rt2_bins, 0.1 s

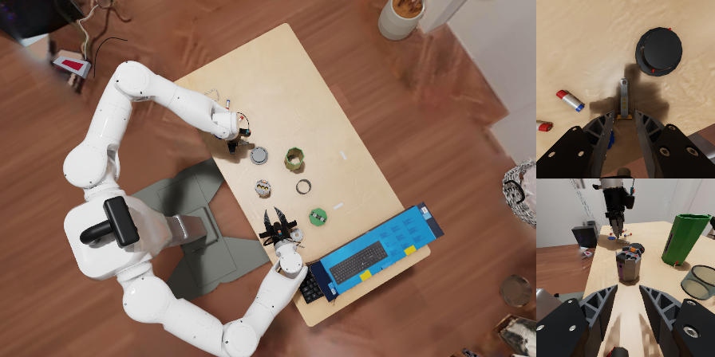R 423 -119 69, 7 86 -51, 100 -9 0, 36. L 415 212 39, 7 -2 -100, -40 -92 -1, 29. Camera 388 -162 1407, 6 12 -99, 90 -43 0

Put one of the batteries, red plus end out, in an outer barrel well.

0 128 128 128 128 128 128 149 125 134 129 133 130 113 165
